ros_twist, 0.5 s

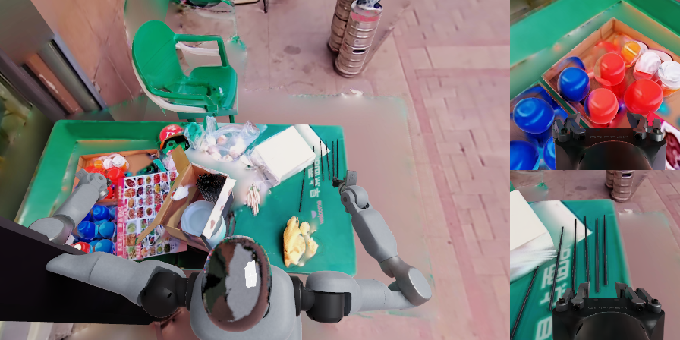R 566 -400 91, 65 -4 -76, -6 -100 0, 40. L 461 713 104, 32 38 -87, 77 -64 0, 75. Camera -83 -46 1417, 45 3 -89, 4 -100 -1

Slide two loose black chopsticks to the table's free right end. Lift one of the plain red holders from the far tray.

right_twist: {linear: {x: 0.123, y: -0.010, z: -0.042}, angular: {x: 0.00, y: 0.00, z: 0.00}}
right_gripper: {position: 0.039}
left_twist: {linear: {x: 0.017, y: 0.022, z: -0.017}, angular: {x: 0.00, y: 0.00, z: 0.00}}
left_gripper: {position: 0.074}
